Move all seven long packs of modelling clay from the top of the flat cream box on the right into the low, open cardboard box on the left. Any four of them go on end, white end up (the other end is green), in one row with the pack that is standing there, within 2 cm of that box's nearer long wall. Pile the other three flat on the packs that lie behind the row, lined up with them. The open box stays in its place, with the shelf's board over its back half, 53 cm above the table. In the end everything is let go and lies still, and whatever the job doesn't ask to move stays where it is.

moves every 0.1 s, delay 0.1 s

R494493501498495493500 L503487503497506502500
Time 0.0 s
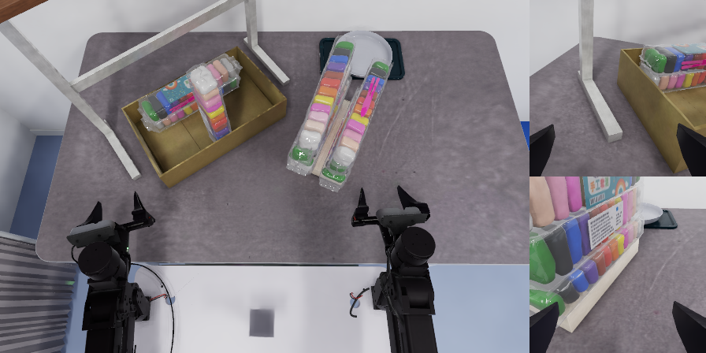C570 R568690313493527596600502507088 L410688307480522595597490522088

R489486501496491486500 L506473505493513504500
R485479503495487480500 L510459510492520506500
R483479504494485476500 L512457512491525507500
R483479505494484475500 L510458514492527506500
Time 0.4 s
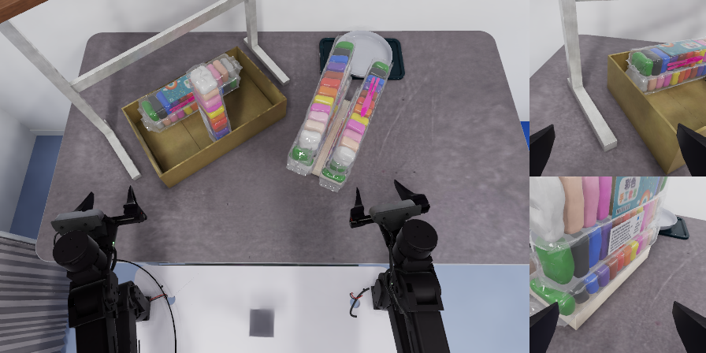C570 R563685314486533593597485520088 L411677309493531595599495509088

R484479506494483474500 L508459514493528505500
R484480507493483474500 L504462515494529504500
R484481507493483475500 L501463515496529504500
R485482508494483475500 L499466515498529502500
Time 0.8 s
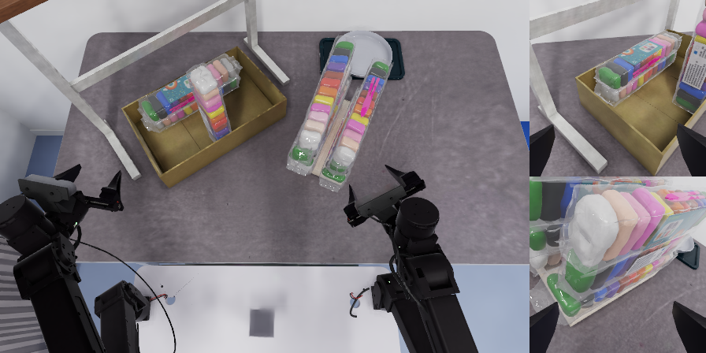C570 R556676316479545587581458541088 L410661316521541589597499477088

R485483508494483475500 L498467516500530501500
R485483509494483475500 L498470516502528499500
R486484510494483475500 L499473516503526498500
R486485510494482475500 L502484508503517498500
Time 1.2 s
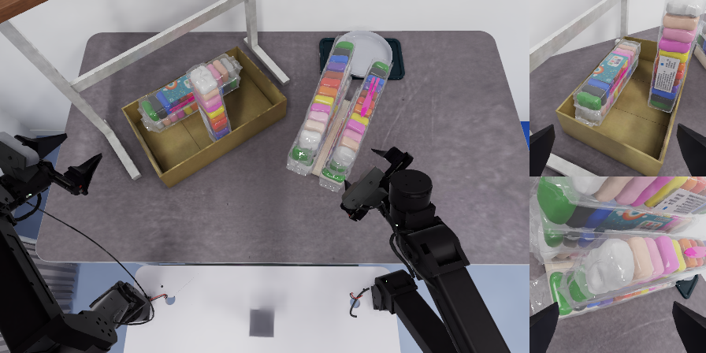C570 R550668320477557579553440560088 L406648324549542576584499446088

R486485510494482475500 L505495500502508498500
R486486510494482475495 L505498497501503499500
R487487511494482475495 L503497499
R487488511494482475495 L503497499
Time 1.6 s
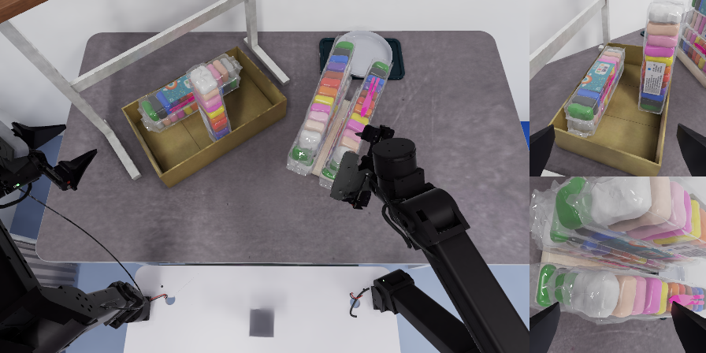C570 R544661324480568570518432571085 L407646325556541572579500438088

R487488511494482475500 L502498499
R488489511493482476500 L502499500
R488490511493481476500
R489492511493481475500
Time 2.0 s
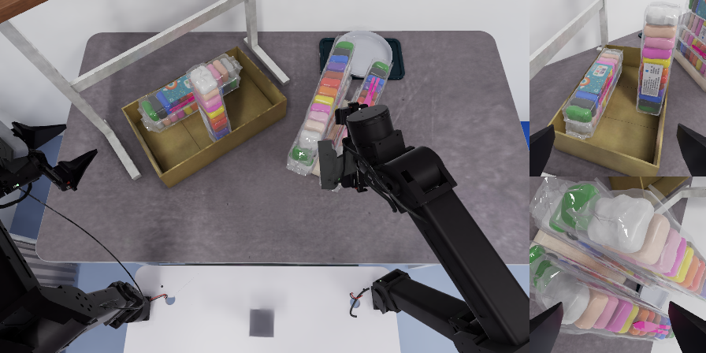C570 R538655330487577562481437575081 L407646325557540571578500438088

R489493511493481475500
R490495512493481475494
R490497512493481475494
R491498512493481475500
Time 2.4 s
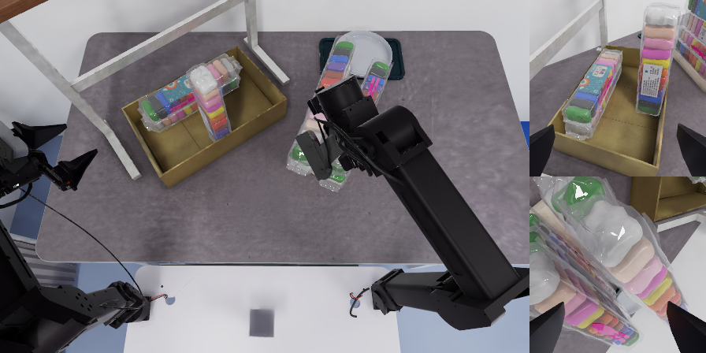C570 R533651335498583556446452569078 L407646325558540571578500437088

R492500511492481475500
R493502511492482475500
R494505511492482474500
R495508510491483475500
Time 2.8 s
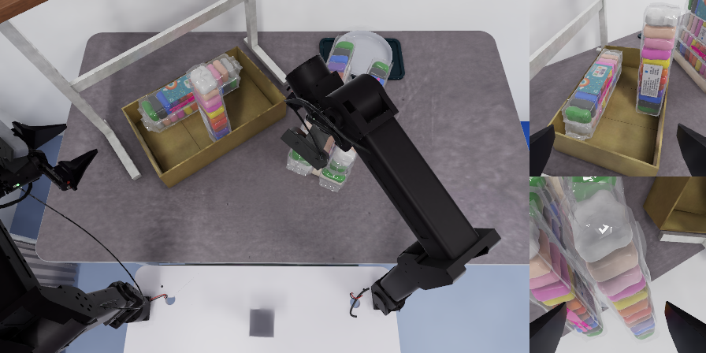C570 R529649341510585552420476556076 L407646325558540571578500437088

R496509509491484476500
R499508504493490485500
R502506500495495492500
R502504498497499497500
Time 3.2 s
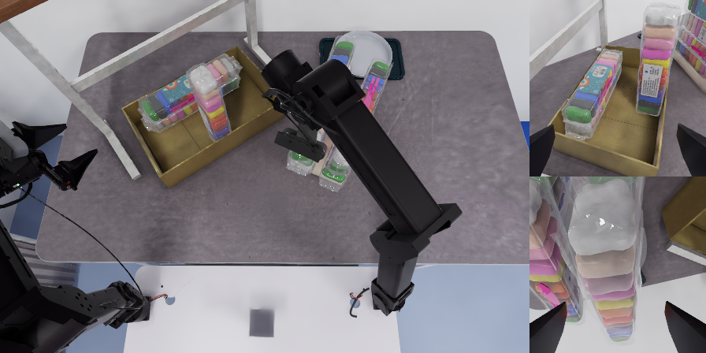C570 R527650344521584550409498542076 L407646325558540571578500437088

R502505499498500498500
R501506499
R501505499
R501503499
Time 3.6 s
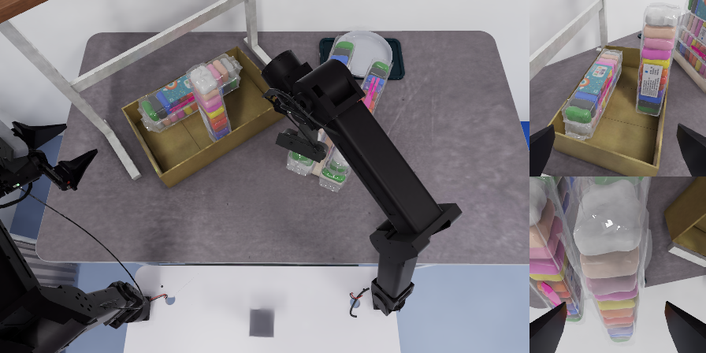C570 R527651344522584549409500542076 L407646325558540571578500437088

R501502500
hold
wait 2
R505511507498497500500
R510522513497494500500
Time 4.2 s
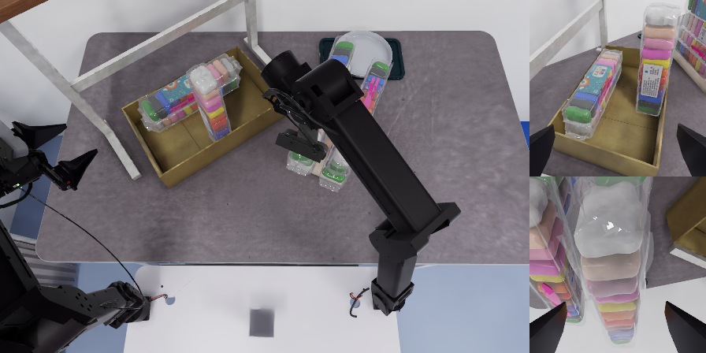C570 R528652344523585548409501542076 L407646325558540571578500437088

R509524517498493502500
R503519516499494503500
R500514513500495502500
R500512511500496501500
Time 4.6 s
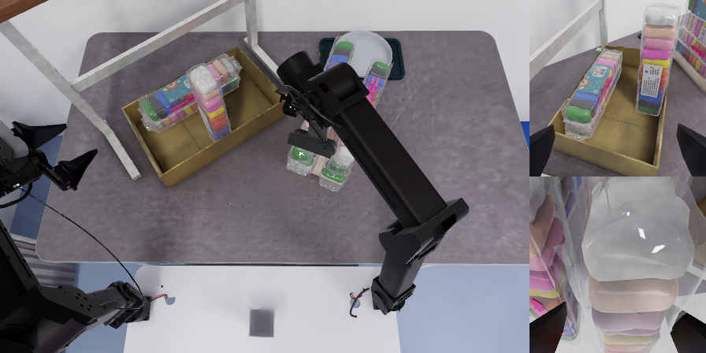C570 R532661349521587545407504537076 L407646325558540571578500437088

R499506507501498501460
R498501503501499502460
R497499501500499501460
R499499500500499501460
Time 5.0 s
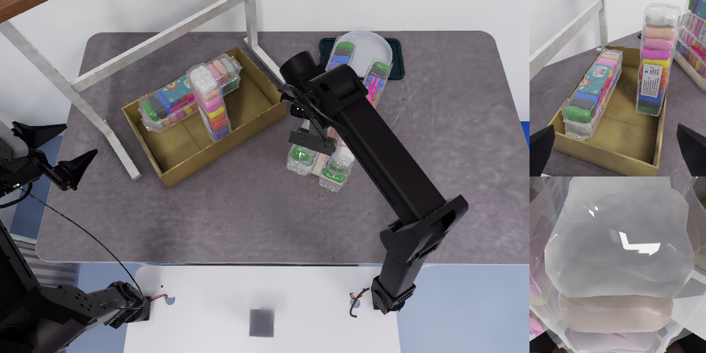C570 R532663351519587546406503535043 L407646325558540571578500437088

R499499500500499501460
R499499499500499501460
R499499499500500501461
R499499500500500500461
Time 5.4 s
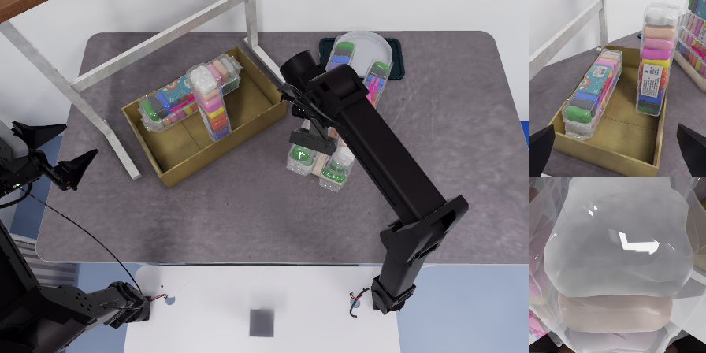C570 R532663351519587546406503534040 L407646325558540571578500437088

hold
hold
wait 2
R499485500501500500490
R500469500503500499490
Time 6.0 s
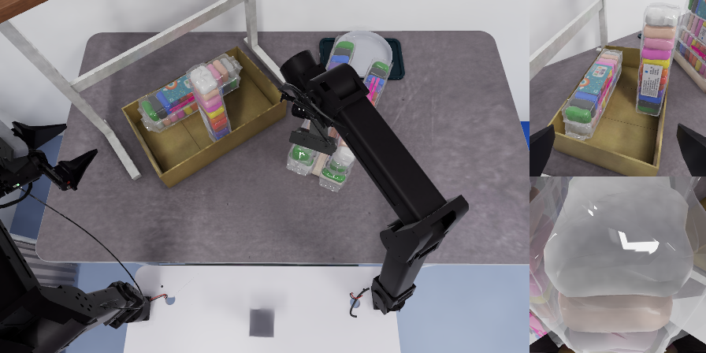C570 R532663351519587545406503534040 L407646325558540571578500437088

R493465502506505507490
R486470505508510515490
R479480507507514521490
R475484508506515524490
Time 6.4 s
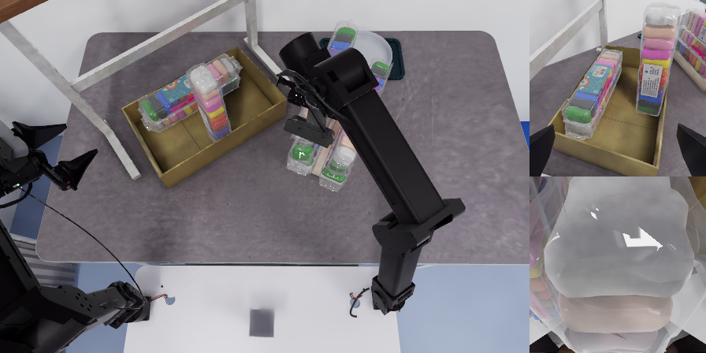C570 R527652352510586550409488539040 L407646325558540571578500437088

R474486509505516526490
R474486511505516527490
R472485513505516528490
R471484514505516528490
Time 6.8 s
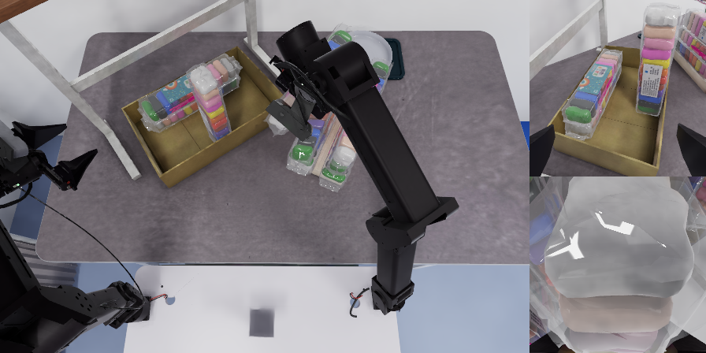C570 R517647354493585552425461554040 L407646325558540571578500437088

R470484515505516528490
R471484516504517528490
R471483517503517529490
R472483517502517529490
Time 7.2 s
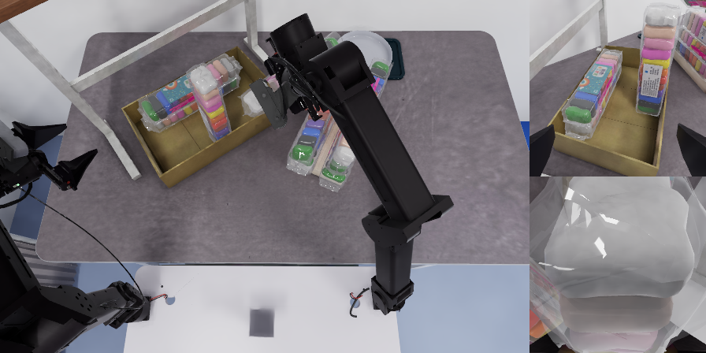C570 R507644357477580556453441565040 L407646325558540571578500437088

R473484517501517529490
R475484517501517529490
R477485518499518528490
R479487517498518528490
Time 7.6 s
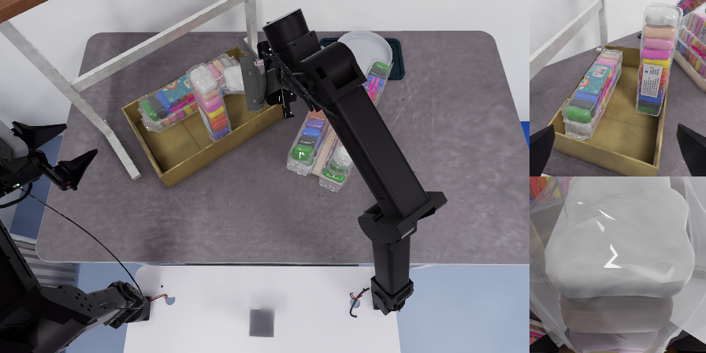C570 R498641362465572559488434574040 L407646325558540571578500437088

R482488516497518528490
R484489516497518528490
R485487516496518528490
R486488516496518528490
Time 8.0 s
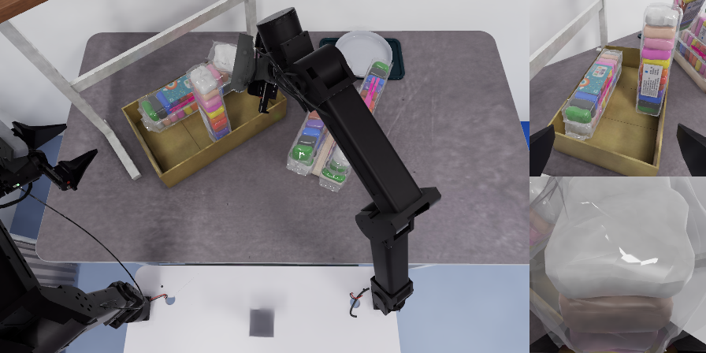C570 R492641366458566562524442578040 L407646325558540571578500437088

R486488516496517528490
R487490516495517528490
R488488515495517528490
R488490515495517527490
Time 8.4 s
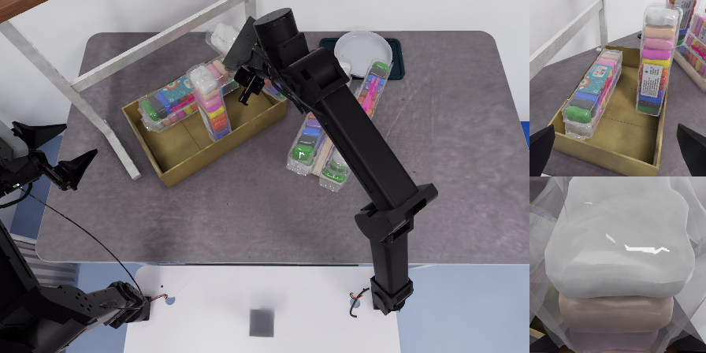C570 R488641370453559565556462574040 L407646325558540571578500437088

R489491514495516525490
R489491513496515524490
R491491512497513521490
R492490511498512519490
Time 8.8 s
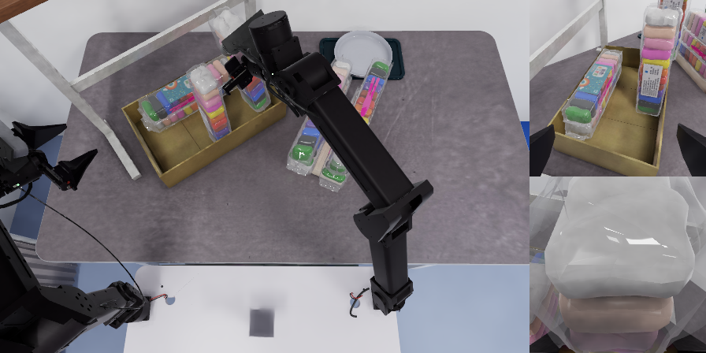C570 R484642373450554568575488565040 L407646325558540571578500437088

R495489509500508513490
R497490507502505508490
R499490506503502504490
R499489505504502503490
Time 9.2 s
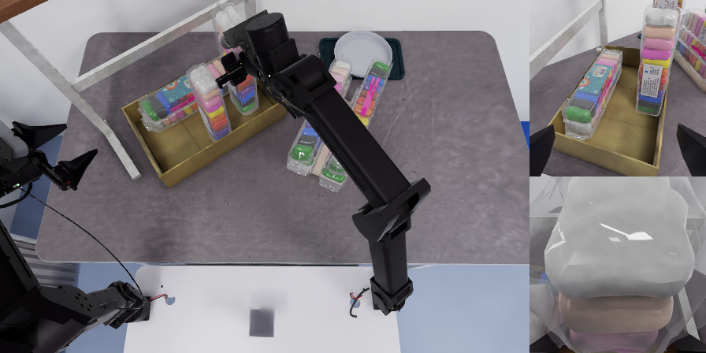C570 R483642374450552569581500559040 L407646325558540571578500437088

R500489505504501503490
R500489505504501503490
R500491504504501502490
R501494502
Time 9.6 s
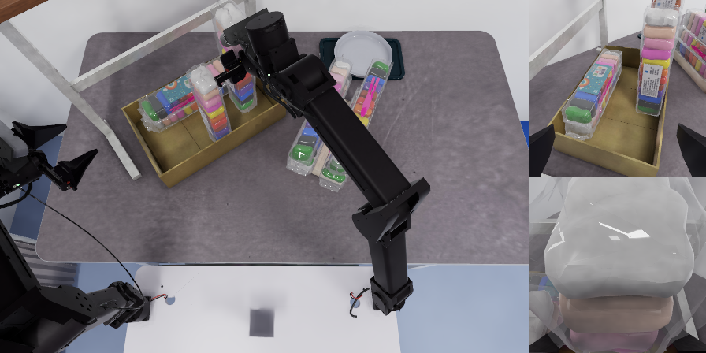C570 R482640375449549571581500558040 L407646325558540571578499437088

R501496501
R500497500
R500497500
R500498500
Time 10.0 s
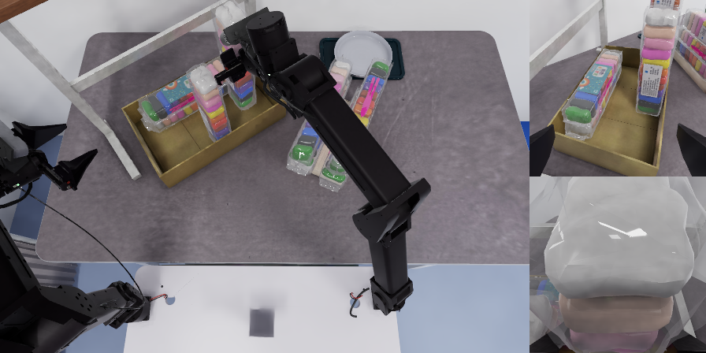C570 R482640375450549571582500558040 L407646325558540571578499437088

hold
hold
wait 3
R496517495
R492533491
